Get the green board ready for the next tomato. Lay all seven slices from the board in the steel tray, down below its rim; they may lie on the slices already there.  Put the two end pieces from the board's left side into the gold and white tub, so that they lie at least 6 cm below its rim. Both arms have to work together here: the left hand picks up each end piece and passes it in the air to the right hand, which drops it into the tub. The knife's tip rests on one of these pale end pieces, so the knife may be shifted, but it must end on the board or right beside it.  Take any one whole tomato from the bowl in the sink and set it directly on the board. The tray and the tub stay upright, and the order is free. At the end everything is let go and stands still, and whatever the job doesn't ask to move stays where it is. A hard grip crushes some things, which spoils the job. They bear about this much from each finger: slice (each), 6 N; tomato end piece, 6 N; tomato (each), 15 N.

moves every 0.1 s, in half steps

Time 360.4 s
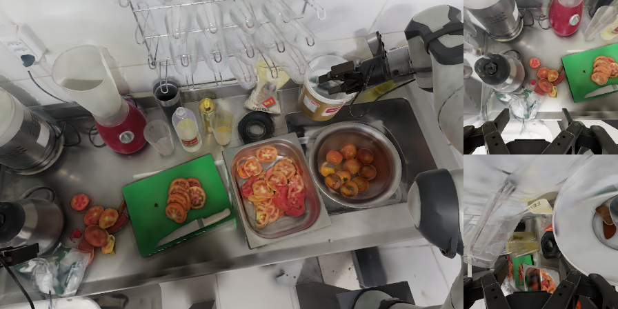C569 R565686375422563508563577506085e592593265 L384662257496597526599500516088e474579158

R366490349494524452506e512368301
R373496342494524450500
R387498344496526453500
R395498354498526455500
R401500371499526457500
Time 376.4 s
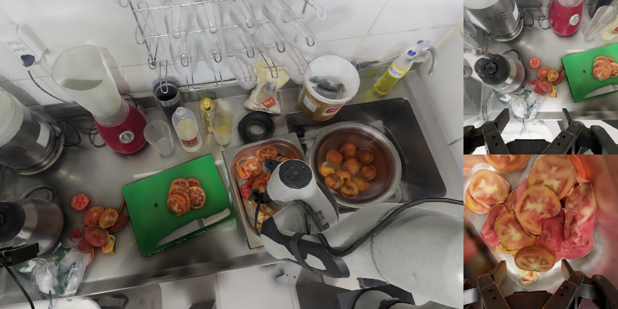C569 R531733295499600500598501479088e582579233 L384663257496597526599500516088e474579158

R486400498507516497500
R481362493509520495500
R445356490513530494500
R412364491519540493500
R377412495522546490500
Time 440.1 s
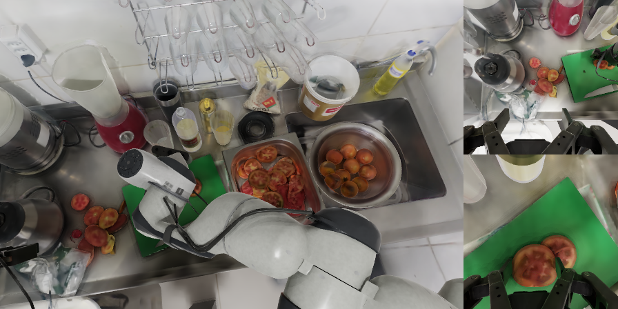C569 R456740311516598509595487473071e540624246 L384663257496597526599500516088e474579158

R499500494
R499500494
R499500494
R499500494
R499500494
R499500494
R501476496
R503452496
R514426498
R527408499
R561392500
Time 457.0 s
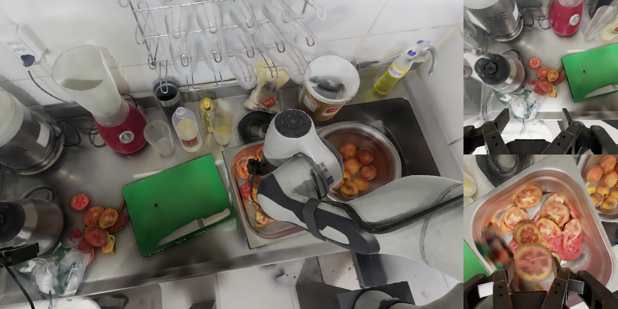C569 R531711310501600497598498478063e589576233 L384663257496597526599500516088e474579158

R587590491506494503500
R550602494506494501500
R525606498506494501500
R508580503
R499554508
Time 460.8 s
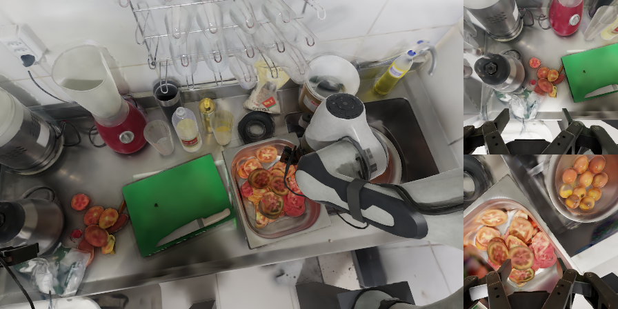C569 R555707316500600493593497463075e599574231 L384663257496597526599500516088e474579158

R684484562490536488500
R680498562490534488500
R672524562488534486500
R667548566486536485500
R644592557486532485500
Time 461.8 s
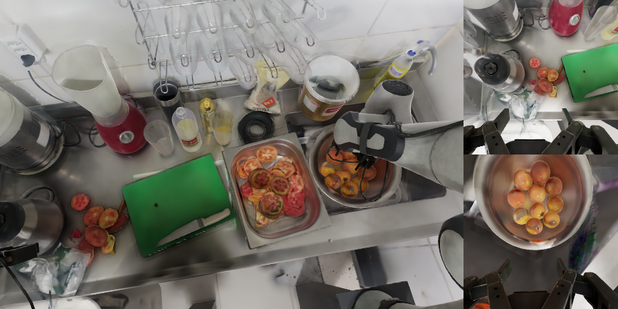C569 R599735331503598480570484430075e591587257 L384663257496597526599500516088e474579158

R526686515493512493500e470614627
R526678515493514495500
R524650514494514497500
R522626516496512497500
R516578515498508500500
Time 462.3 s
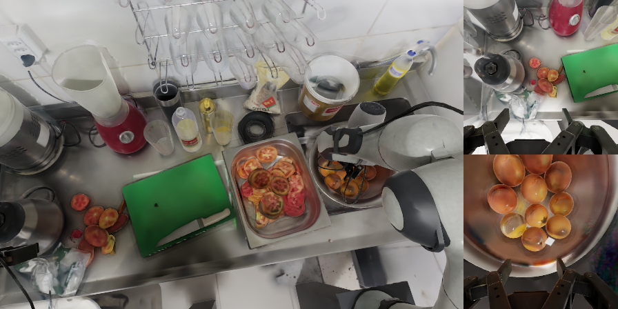C569 R602764331505597476563478426075e586605275 L384663257496597526599500516088e474579158

R510540514
R508512512
R507498509
R505494505
R506496501
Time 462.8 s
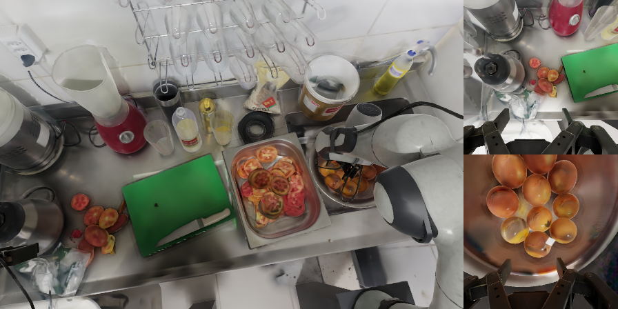C569 R603768333504597476562478425075e586609278 L384663257496597526599500516088e474579158

R506496499
R505498497
R502496498
R498496498
R496496497
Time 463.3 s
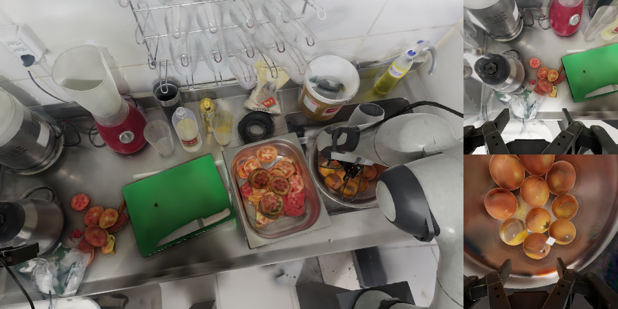C569 R604768333504597476562479424075e587609278 L384663257496597526599500516088e474579158

R496496497
R498496498
R500496498
R500496498
R500496498
R501498496
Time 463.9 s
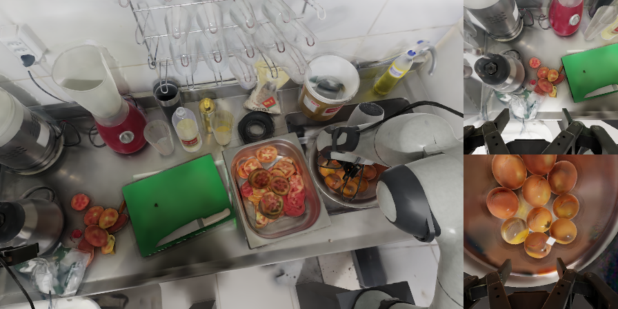C569 R603768334503597476562479425075e587609278 L384663257496597526599500516088e474579158

R503498496
R503500494
R503500496
R503500496
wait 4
R503520494
R504544489
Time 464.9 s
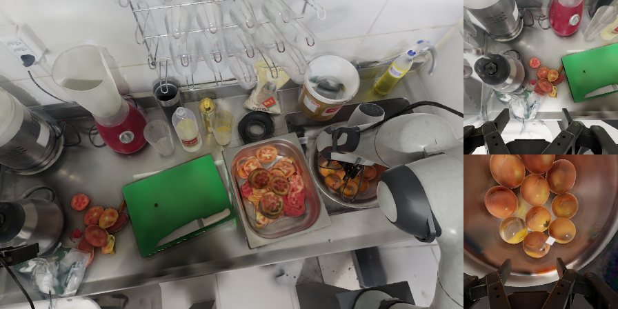C569 R603768333503597476562479425075e587609278 L384663257496597526599500516088e474579158

R505568483
R505590481
R505602481
R505606483
R504602489
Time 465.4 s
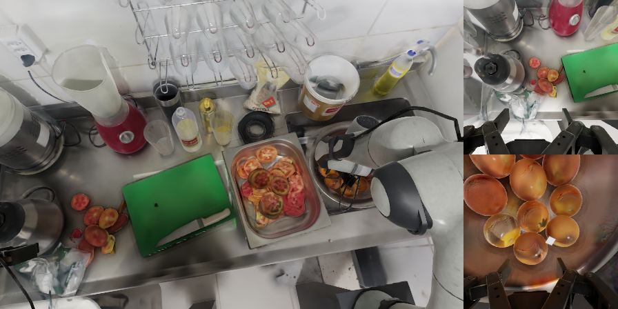C569 R604779327503597475562479425075e587614282 L384663257496597526599500516088e474579158

R501596496
R499574506
R498554512
R501540508
R501534506
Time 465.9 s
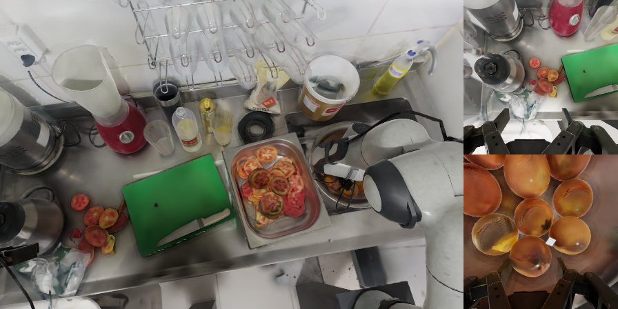C569 R604786326504597476562479425075e587620285 L384663257496597526599500516088e474579158

R501528506
R499522506
R497512506
R495502503
R495494503
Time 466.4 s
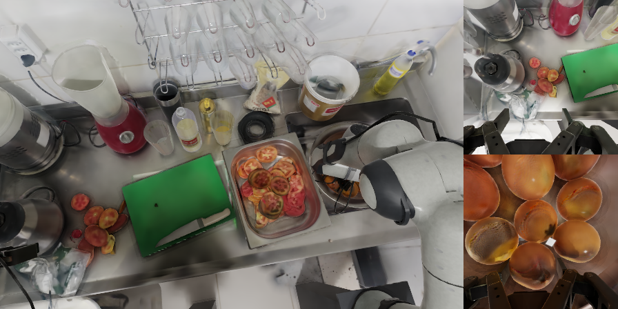C569 R605791327504597475562478425075e587624286 L384663257496597526599500516088e474579158

R496492501
R496492501
R496492501
R496492501
R496492501
R496492501
R496492501
R496492501
R496492501
R496492499
R496492499
R496494499
R496494497500500500492
R496494497500500500492
R497496495500500500492
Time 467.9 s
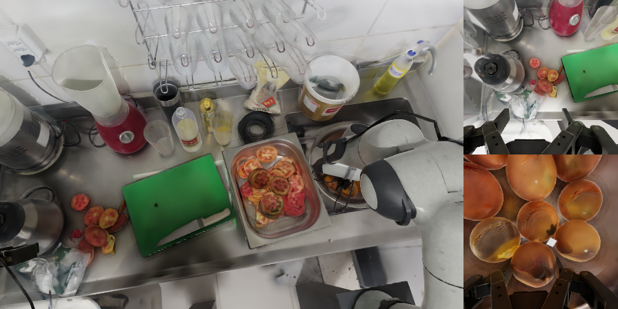C569 R604789328503597476562479425067e587623286 L384663257496597526599500516088e474579158

R499498494
R501502492
R501502492
R501502492
R501502492
R503502492
R503502492
R502474498
R501446506
R500412514
R498386522
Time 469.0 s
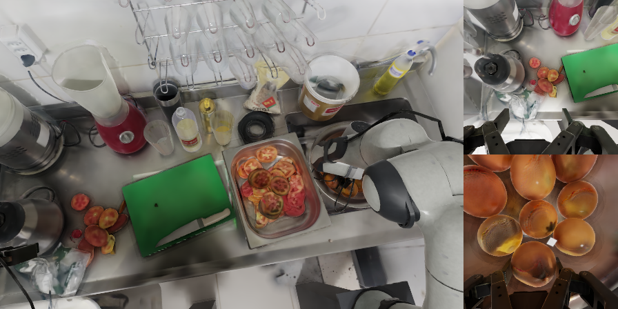C569 R603784329503597476563480425067e587619284 L384663257496597526599500516088e474579158

R500366524
R504360523
R508344514
R515332507499500494500
R516318499499500494500
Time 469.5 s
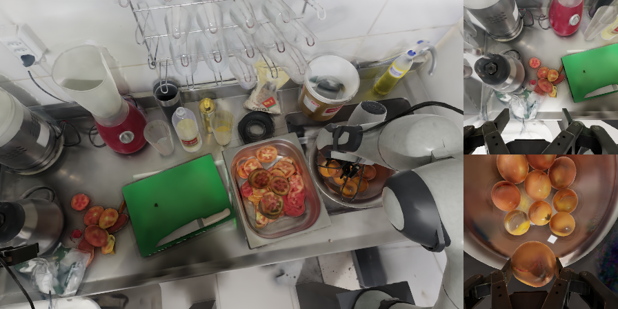C569 R599759332501597476563481425067e587603273 L384663257496597526599500516088e474579158

R515308496499500494500
R513304494499502494500
R511302496499502494500
R501306494501502492500
R493310495501502492500
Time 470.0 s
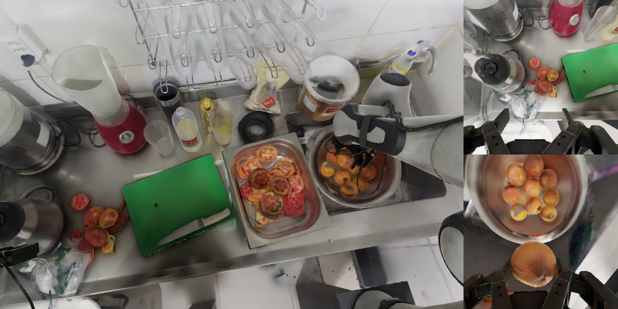C569 R596729331501597475564480425067e592585256 L384663257496597526599500516088e474579158

R465326490503502492500
R442338486503502492500
R414370481504502490500
R394398478504502489500
R376434477504502489500
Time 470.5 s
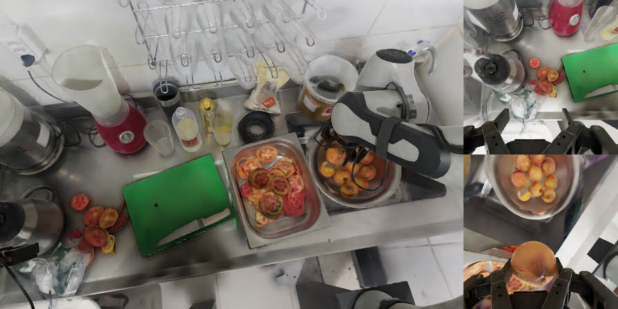C569 R575701324499597474564481426067e599576238 L384663257496597526599500516088e474579158

R370460479504502487500
R365478483504502489500
R362486486504504489500
R357486493503506492500
R350486500503506494500
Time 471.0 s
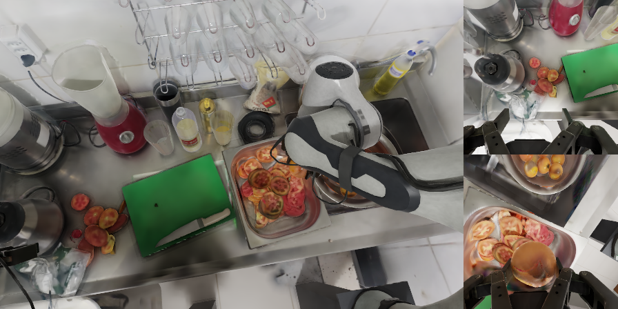C569 R546698312502597475565480427067e594575234 L384663257496597526599500516088e474579158

R345492506503506494500
R340498509503508492500
R336502508501508492500
R332504509501506492500
R328504509501506492500
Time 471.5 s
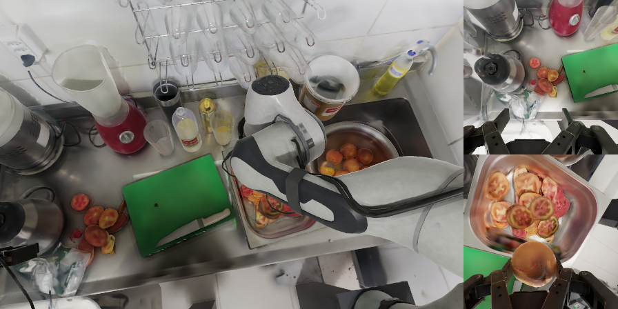C569 R515696304502597476565480427067e584579236 L384663257496597526599500516088e474579158

R328504511501506492500
R326504510501506494500e401566554
R324506510501506494500e399574556
R323518512501508494500
R325530514501508494500
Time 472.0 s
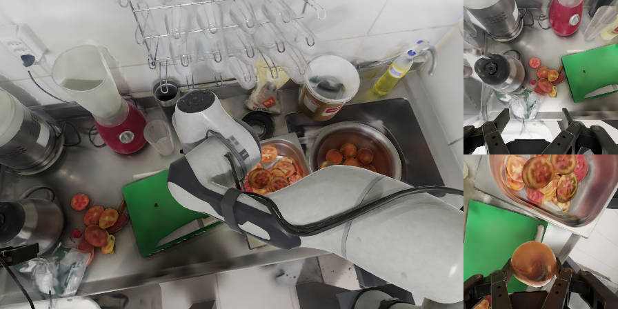C569 R483697296503597475565480427067e569587240 L384663257496597526599500516088e474579158

R340560519501508494500
R354584521501506496500
R382612526501506496500
R405626532503508496500
R430638541503508496500
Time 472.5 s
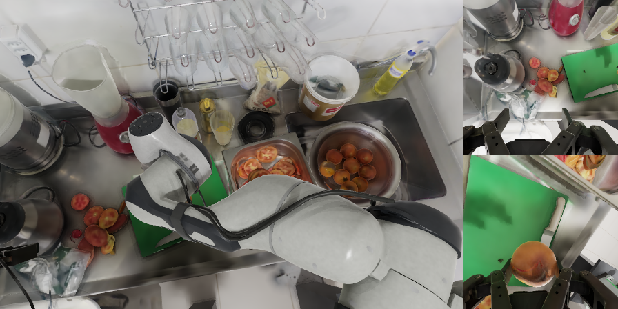C569 R461712291505597475565478427067e553603246 L384663257496597526599500516088e474579158

R444642543504508499500
R458632543504508499500
R466618543504508501500
R472578542504508501500
R478542543504508501500
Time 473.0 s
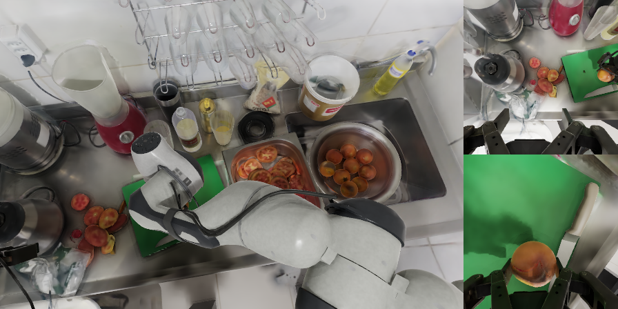C569 R456734291505597475564477427067e545616249 L384663257496597526599500516088e474579158

R483514542504506501500
R485502540504506501500
R489502539504506501500
R494506535502506500500
R496508534502506498500
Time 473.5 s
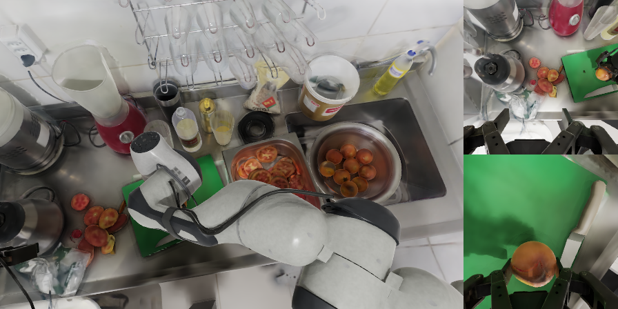C569 R454734293504597475564478426067e544618250 L384663257496597526599500516088e474579158

R497506530
R497502520
R496498511
R497498504
hold
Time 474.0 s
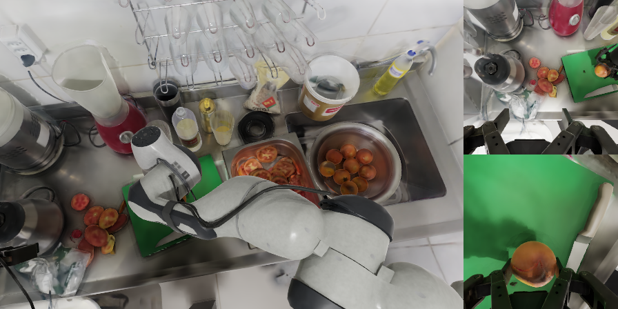C569 R453735296504597475562478425067e544621252 L384663257496597526599500516088e474579158

R504498499
R504498499
R504498499
R504498499
R504498501
R506498501
R506498501
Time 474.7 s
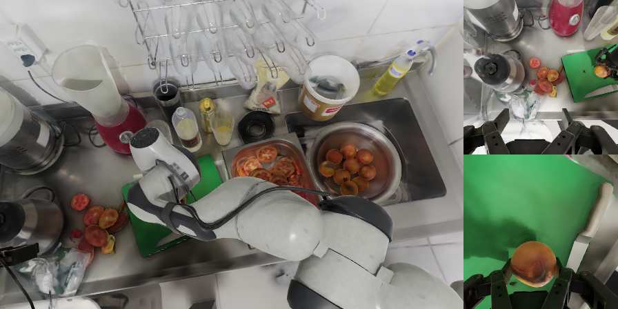C569 R453735296504597476562478425067e544621251 L384663257496597526599500516088e474579158

R506498501
R504498501
R504498501
R504498501
R504498501
R504498499
R504498499
R503498496
R503498496
R503498496500500502522
R501498496500500502522
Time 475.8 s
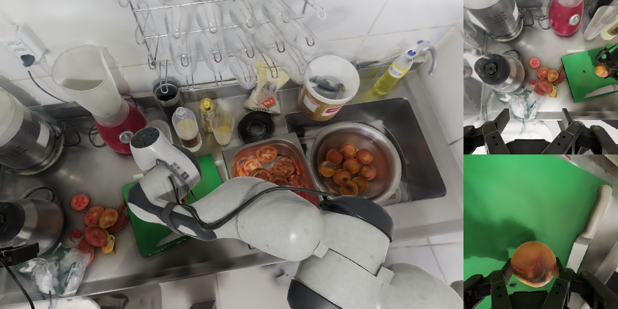C569 R454735296505597476562478425074e544621251 L384663257496597526599500516088e474579158

R500498498500500502521
R498500500500500502508
R496502499
R496504499
R496504499
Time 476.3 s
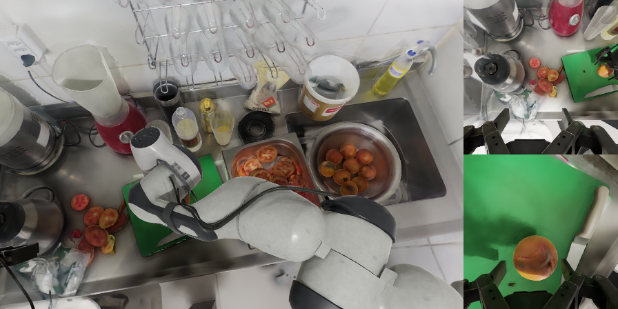C569 R455734296505597476562478425088e544620251 L384663257496597526599500516088e474579158

R494504499
R494502499
R494502499
R496502499
R495478505
R494452511
R497426516
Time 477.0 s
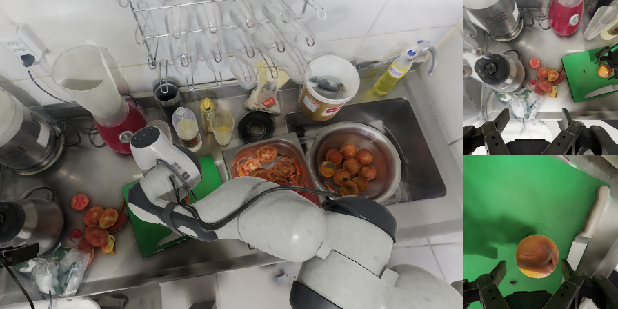C569 R454732297504597477562480425088e545618251 L384663257496597526599500516088e474579158

R503406517
R525392510
R544388504
R571384488
R596382474
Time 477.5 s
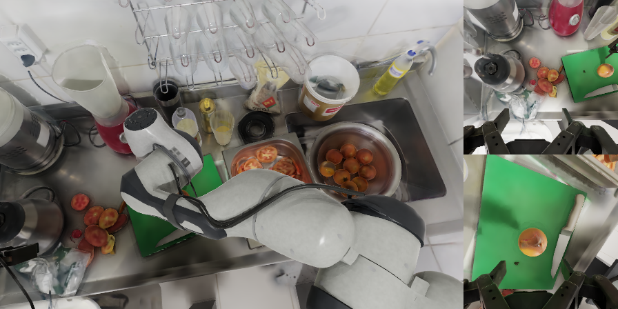C569 R456714298502597477562480424088e550609249 L384663257496597526599500516088e474579158

R601394469
R597406468
R575440476
R551470487
R533494496
